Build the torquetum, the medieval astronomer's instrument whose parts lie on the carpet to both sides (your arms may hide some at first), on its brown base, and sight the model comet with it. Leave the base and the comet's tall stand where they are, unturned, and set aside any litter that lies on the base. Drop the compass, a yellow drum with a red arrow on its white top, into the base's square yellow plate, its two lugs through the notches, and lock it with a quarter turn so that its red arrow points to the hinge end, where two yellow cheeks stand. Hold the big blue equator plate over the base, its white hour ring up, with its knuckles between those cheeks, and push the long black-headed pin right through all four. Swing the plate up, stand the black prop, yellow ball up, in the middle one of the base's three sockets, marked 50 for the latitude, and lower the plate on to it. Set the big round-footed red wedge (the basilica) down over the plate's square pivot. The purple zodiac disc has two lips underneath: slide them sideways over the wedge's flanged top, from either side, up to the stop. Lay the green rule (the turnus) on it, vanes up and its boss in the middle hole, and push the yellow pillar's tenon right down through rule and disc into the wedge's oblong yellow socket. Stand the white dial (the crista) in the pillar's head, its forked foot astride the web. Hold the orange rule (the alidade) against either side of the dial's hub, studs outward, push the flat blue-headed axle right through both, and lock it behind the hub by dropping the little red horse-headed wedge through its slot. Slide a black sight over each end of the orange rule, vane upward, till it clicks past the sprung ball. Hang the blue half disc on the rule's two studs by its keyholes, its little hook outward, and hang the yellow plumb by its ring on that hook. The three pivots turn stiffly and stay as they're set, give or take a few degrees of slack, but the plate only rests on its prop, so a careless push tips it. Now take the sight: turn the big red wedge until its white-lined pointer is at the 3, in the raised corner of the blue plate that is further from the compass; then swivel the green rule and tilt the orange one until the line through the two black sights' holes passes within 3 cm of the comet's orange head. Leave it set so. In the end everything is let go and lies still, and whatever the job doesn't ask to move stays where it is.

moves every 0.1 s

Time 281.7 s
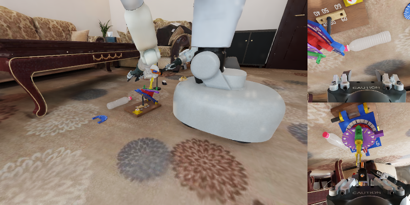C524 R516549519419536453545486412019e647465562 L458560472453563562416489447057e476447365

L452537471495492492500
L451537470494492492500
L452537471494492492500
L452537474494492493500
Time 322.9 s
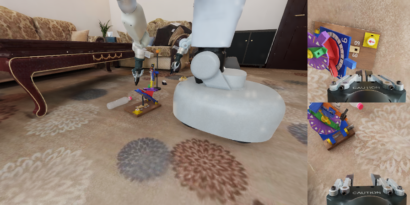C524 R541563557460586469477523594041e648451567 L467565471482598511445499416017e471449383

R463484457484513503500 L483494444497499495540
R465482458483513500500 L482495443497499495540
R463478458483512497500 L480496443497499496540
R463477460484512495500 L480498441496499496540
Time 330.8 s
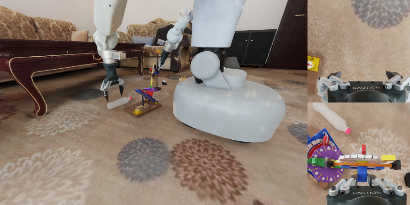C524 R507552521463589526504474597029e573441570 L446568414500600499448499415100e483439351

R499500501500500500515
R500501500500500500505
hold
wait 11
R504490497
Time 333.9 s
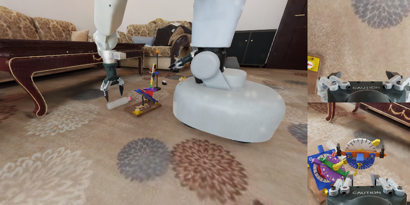C524 R531544518416551518502470595039e608453576 L446568414500600499448499415100e483439351

hold
hold
hold
hold
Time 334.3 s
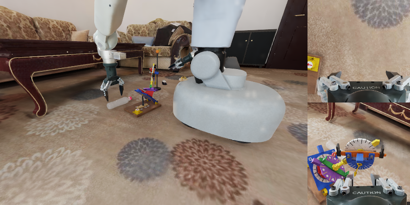C524 R531544518416551518502470595039e608452576 L446568414500600499448499415100e483439351

hold
hold
hold
hold
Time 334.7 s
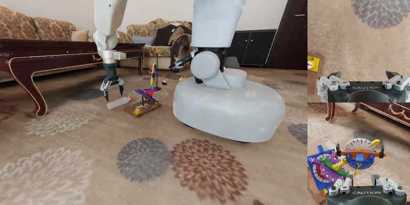C524 R531544518416551518502470595039e608452576 L446568414500600499448499415100e483439351

done
